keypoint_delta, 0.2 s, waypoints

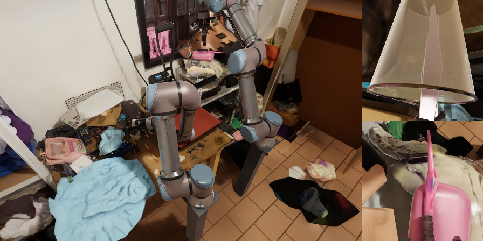R 170 547 1393, 12 99 4, -14 6 -99, 42. L -359 891 883, -92 35 18, -13 17 -98, 44. Camera 1018, 0 69 73, 100 0 0

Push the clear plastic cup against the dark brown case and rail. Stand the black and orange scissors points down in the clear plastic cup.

R500501501500499499500499499 L498501498506502527498510472
